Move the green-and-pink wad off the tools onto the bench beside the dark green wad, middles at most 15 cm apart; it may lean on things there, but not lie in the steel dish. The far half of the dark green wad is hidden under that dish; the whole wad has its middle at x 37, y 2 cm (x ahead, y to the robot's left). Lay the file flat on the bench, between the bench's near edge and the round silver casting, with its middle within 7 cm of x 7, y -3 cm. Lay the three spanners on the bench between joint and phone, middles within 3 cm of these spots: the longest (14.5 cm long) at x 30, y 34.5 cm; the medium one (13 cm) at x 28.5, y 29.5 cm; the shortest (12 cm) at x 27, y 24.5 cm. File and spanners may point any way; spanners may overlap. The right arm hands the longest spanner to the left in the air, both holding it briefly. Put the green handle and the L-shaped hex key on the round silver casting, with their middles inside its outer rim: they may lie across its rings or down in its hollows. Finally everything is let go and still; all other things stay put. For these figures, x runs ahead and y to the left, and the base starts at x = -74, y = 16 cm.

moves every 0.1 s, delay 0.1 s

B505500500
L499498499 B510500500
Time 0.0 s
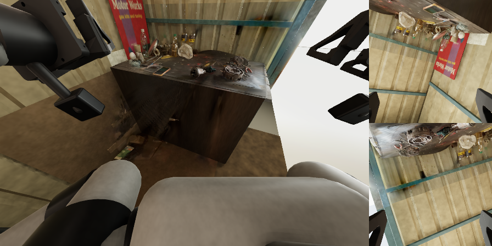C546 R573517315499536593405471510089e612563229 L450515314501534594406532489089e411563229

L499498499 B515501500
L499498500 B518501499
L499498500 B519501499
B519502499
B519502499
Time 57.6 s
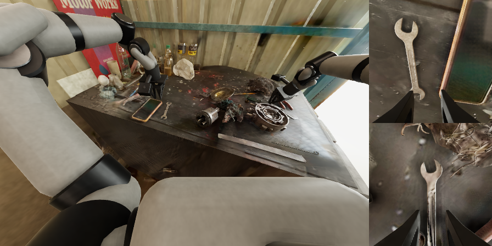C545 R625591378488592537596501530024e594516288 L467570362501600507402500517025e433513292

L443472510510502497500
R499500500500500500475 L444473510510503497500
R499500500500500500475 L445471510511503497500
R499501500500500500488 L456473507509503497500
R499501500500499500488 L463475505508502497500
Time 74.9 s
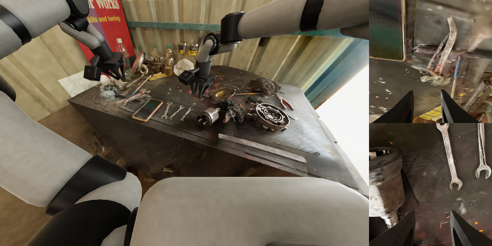C545 R519567359491599494433498574034e571493289 L432552368506595529402500519025e425514282

R564498517498533505500
R565499518498533505500
R569500519498534505500
R570500520500535505500
R568500519501535505500
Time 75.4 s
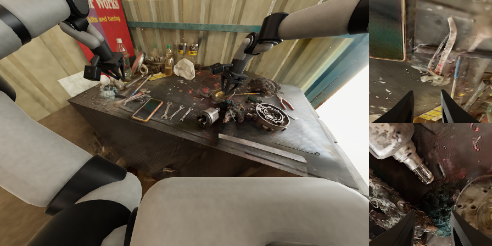C545 R551567367481598497486500599034e583494283 L432552368506595529402500519025e425514282

R567500518502534505500
R568500518502534505500
R569500519502534505500
R567500519502534505500
R563505519502533505500
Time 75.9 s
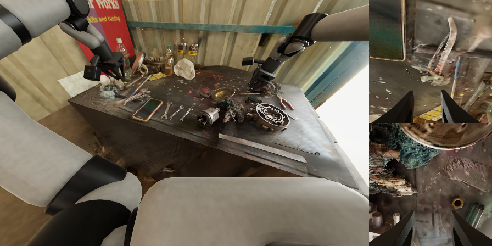C545 R585567376476596513546499589034e589498283 L432552368506595529402500519025e425514282

R560510518502531505500
R532521514501518503500
R501531510500505501500
R487528509
R491519507
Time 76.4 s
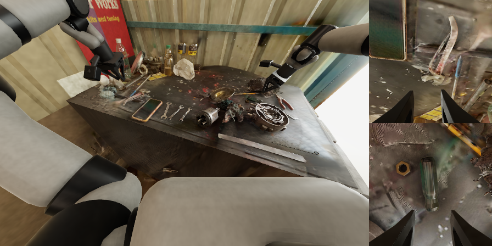C545 R605575380480595524575500566034e587506286 L432553370507595529402500521025e423515284

R496510505
R499506504
R499502504
R499499504
R499498504
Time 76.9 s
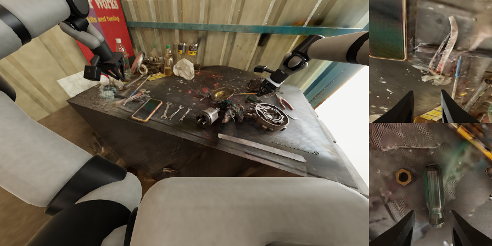C545 R603580381479595523575501566034e587509288 L432553370507595529402500521025e423515284

R500498503
R500498503
R500498503
R500499502
hold
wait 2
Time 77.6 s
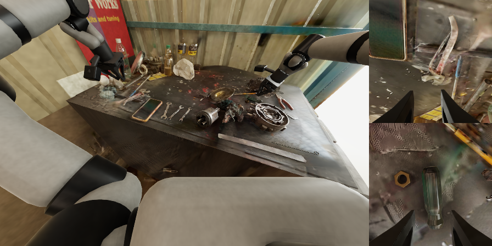C545 R603580381479595524575500566034e587509289 L432553370507595529402500521025e423515284

R499505501
R498510502499500499500
R496518503
R495522504
R496522503
R498519503
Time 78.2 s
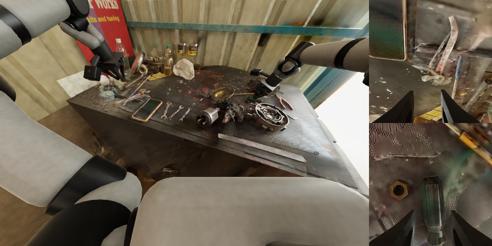C545 R601586383479595524575500566034e586512291 L432553370507595529402500521025e423515284

R499511502
R500506501
R501502501
hold
R502500500499500499466
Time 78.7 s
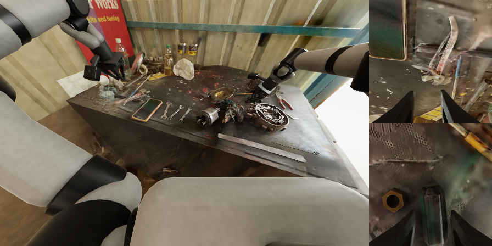C545 R601590384479595523575501566034e585514293 L432553370507595529402500521025e423515284

R502500499499500499466
R501501499500500500477
R500501499500500500478
R500501499499500500478
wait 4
R500496500
R500492500
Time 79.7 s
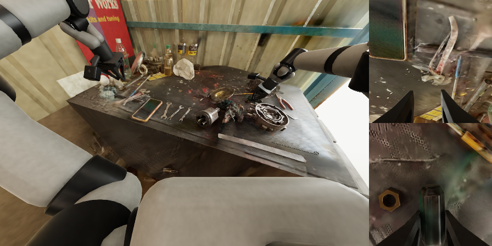C545 R601590384480595523575500566023e585514293 L432553370507595529402500521025e423515284

R500475500
R501459500
R500447487502501500490
R500447472503502500490
R499467452503502501490
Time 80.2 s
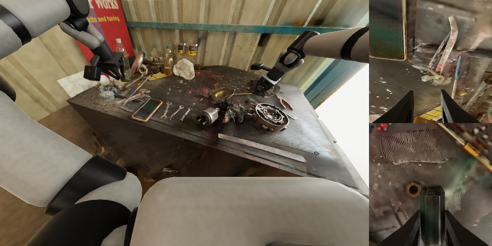C545 R598576380478595522574502567022e586507286 L432553370507595529402500521025e423515284

R501483441504503502490
R500494434504504503490
R501496434504505503490
R499500439504504503490
R497502445504503502490
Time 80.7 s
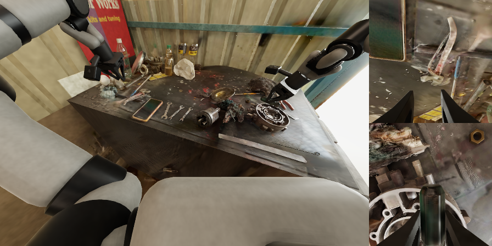C545 R595571352474593527575501567022e601494260 L432552368506595529402500519025e425514282

R499510469502502501490
R500514492
R500511503
R499509501
R500504501
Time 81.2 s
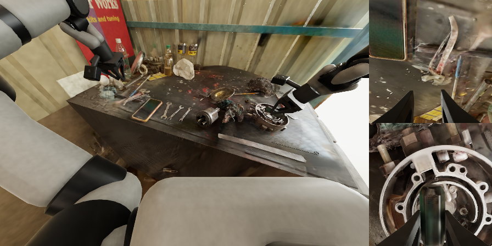C545 R594575339475592531578501563022e602495245 L432553370507595529402500521025e423515284

hold
R500501501501500500514
R500501501501500500511
R500501500501500500509
hold
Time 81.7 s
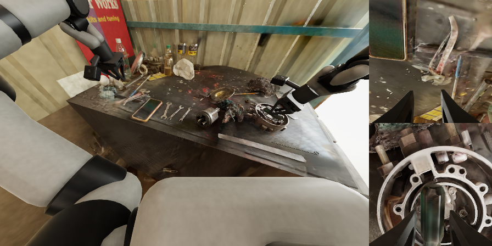C545 R594576339475592531578500563032e602495245 L432553370507595529402500521025e423515284

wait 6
R500492500
R500484500
R515476505496505498490
R530472509491509496490
R550480517488514492494
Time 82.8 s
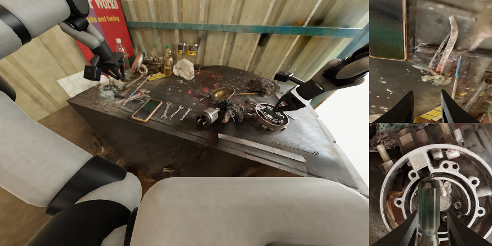C545 R598571339477593529580502559025e601494247 L432553370507595529402500521025e423515284

R557493520485517490500
R560504520483518490500
R556510518482517492500
R537527514487512495500
R517544510492507497500
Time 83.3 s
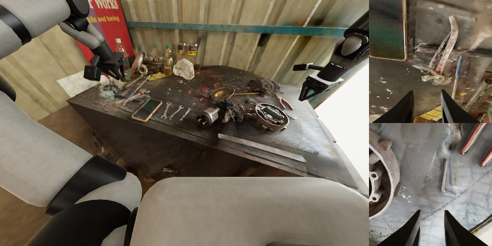C545 R629567348497600509594500533022e594496270 L432553370507595529402500521025e423515284

R504546503495503499500
R502536500
R499522501
R500516501
R499511501
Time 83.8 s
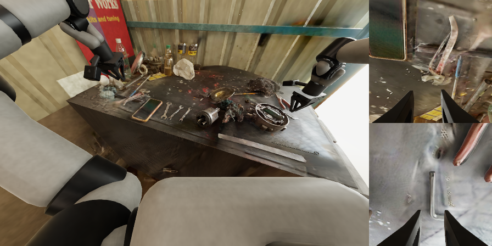C545 R631584350500600503596499529022e593505279 L432553370507595529402500521025e423515284

R499509499
R499504500
R499502500
hold
hold
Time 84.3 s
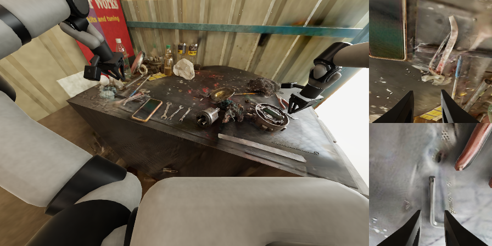C545 R631587350500600503596500529022e594506280 L432553370507595529402500521025e423515284

hold
R498500501
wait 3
R499504501
R499507502
R499510501
R500511501
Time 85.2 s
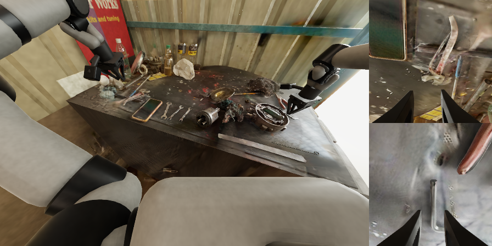C545 R631589350499600503596500529022e594507280 L432553370507595529402500521025e423515284

R501508501
R501506501
R501502501
hold
R501500501500501499495
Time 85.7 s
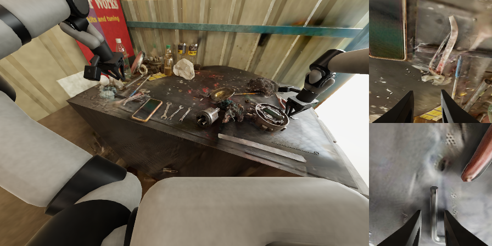C545 R631592350499600503596500529022e594509281 L432553370507595529402500521025e423515284

R501499501500501499495
R500500500500501500492
R500500500500500500493
R501500500500500500494
R501500500500501499495
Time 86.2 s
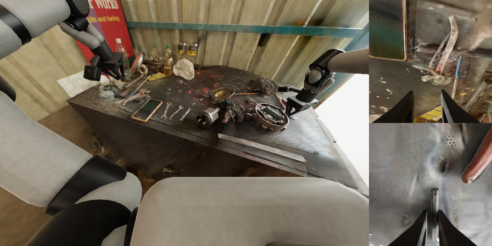C545 R630592351499600503596500529010e594509281 L432553370507595529402500521025e423515284

R501500500500501500495
R500500500500500500495
R500500500500500500495
R500500500500500500495
R500500500500500500506
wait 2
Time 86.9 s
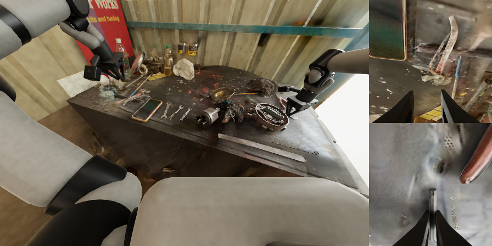C545 R631592351499600503596500529006e594509281 L432553370507595529402500521025e423515284

hold
R500496500
R500492500
R500476499
R501459500
R489447499502495500500
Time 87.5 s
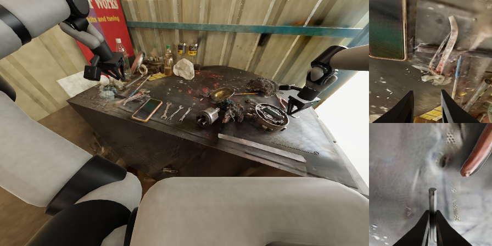C545 R630587350499600502596501529006e594506279 L432553370507595529402500521025e423515284

R477445495503491501500
R454464490504483502500
R445483485506478502500
R445503484506478503500
R454513486505481503500
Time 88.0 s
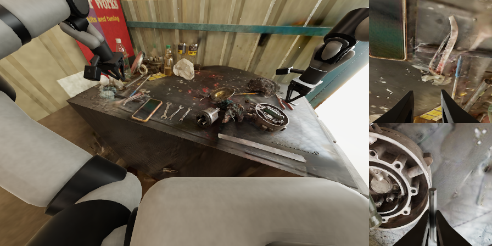C545 R610570347495600508585500553006e593494266 L432553370507595529402500521025e423515284

R476517492503490502500
R493518497
R502513500
R501510499
R500504500
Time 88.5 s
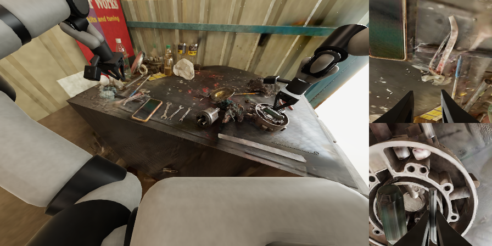C545 R601577344492599510578500563006e596494262 L432553370507595529402500521025e423515284

hold
R500501500500500500514
R500501500500500500510
R499501499500500500505
R500501500
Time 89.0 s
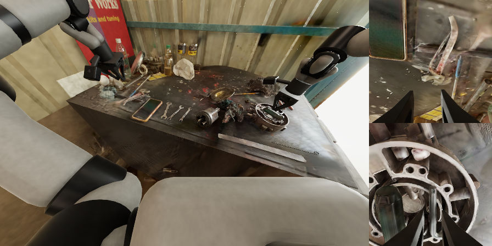C545 R601577345492599510578500563017e596494262 L432553370507595529402500521025e423515284

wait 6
R500496500
R500491500
R500479499
R501468499
R511458490504501503523
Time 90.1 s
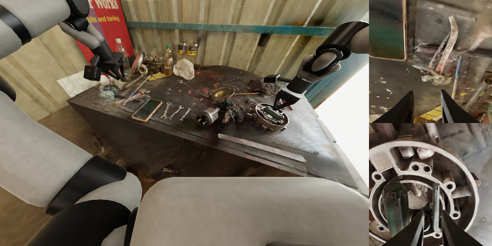C545 R601574344491599510577501564017e596493259 L432553370507595529402500521025e423515284

R521453481507501505523
R529458474509502506513
R524466474509501506500
R516477480506500505500
R511485487504500504500
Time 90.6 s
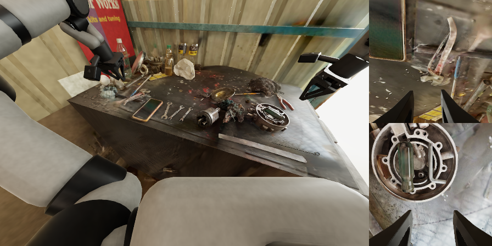C545 R611554338483596521577500564039e601490245 L432552368506595529402500519025e425514282

R504492494
R500497498
hold
hold
hold
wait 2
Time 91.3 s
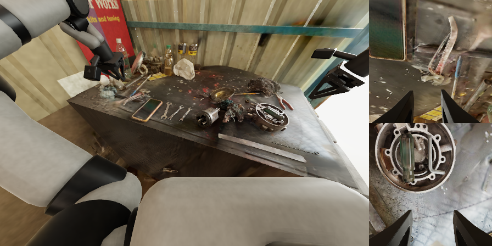C545 R613552332481595524578500562039e599491237 L432553370507595529402500521025e423515284

hold
hold
hold
hold
hold
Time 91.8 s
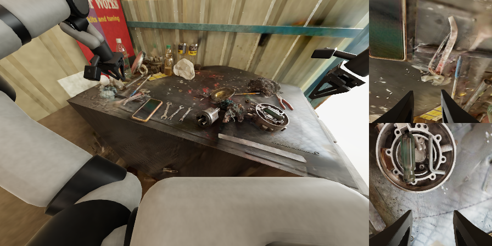C545 R613552332481595524578500562039e599491237 L432553370507595529402500521025e423515284

hold
hold
hold
hold
hold
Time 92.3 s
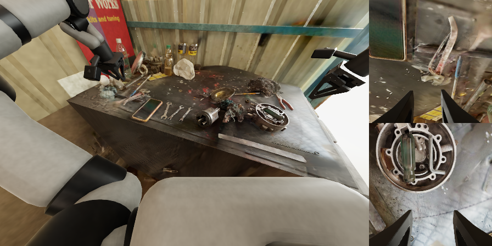C545 R613552332481595524578500562039e599491237 L432553370507595529402500521025e423515284

done
